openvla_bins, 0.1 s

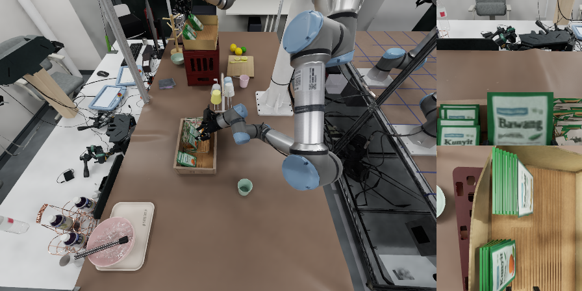R -214 -930 1345, 35 54 76, 94 -17 -30, 24. L -124 -67 1093, -78 35 52, 2 -82 58, 65. Camera 1013, -1 -57 -82

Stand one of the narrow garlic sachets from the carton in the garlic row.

128 128 128 128 128 128 71 128 128 128 128 128 128 139
